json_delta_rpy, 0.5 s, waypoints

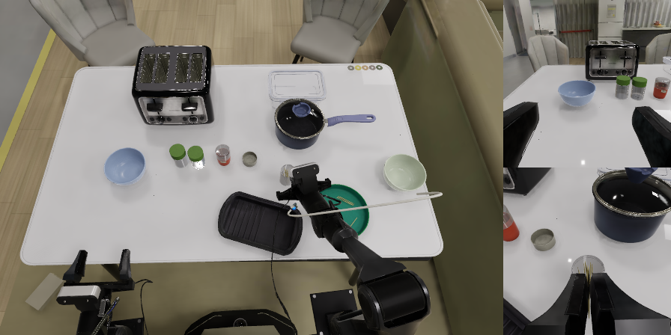R 400 -203 125, 81 18 -55, 22 -98 0, 1. L 186 296 185, 100 -1 -7, -1 -100 -5, 82. Camera 5 -46 975, 45 -3 -89, -6 -100 1

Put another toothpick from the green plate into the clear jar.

{"right": {"position": {"x": 49.1, "y": 4.5, "z": 9.2}, "rotation": {"roll": 1.1, "pitch": -5.0, "yaw": -0.6}, "grip": 0.00}, "left": {"rotation": {"roll": -0.1, "pitch": 0.0, "yaw": 0.0}}}
